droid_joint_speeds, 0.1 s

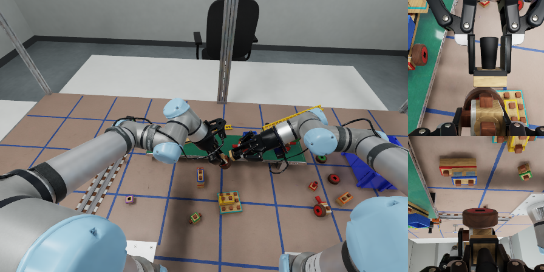R joints 86 -94 120 -96 -35 69, 392 -44 251, -14 84 -52, -99 -14 4, 31. L joints -102 -85 -120 -53 60 66, 392 10 219, 3 -53 -85, -99 -13 5, 43. Camera -110 57 897, 67 3 -74, 6 -100 1

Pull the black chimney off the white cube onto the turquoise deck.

[-0.02, -0.01, -0.01, 0.05, -0.01, -0.03, 1.00, 0.00, 0.00, 0.00, 0.00, 0.00, 0.00, 0.96]
